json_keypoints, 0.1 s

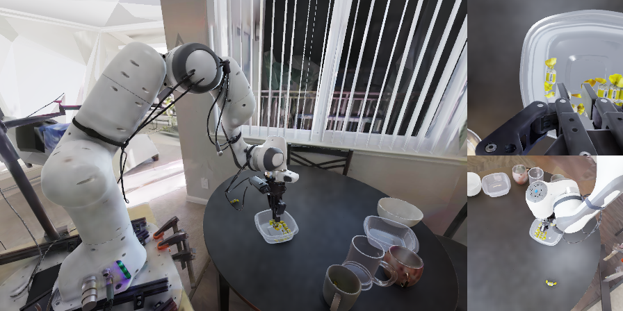R 566 -89 92, -13 -25 -96, 35 89 -28, 21. Camera 71 -507 663, 51 76 -41, 83 -56 -1
{"arm": {"points": [581.2, -59.3, 207.1, 558.4, -107.3, 97.6, 572.8, -70.8, 86.2]}}

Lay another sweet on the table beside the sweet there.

{"arm": {"points": [586.3, -91.5, 208.2, 560.6, -146.7, 102.8, 576.8, -111.1, 88.4]}}
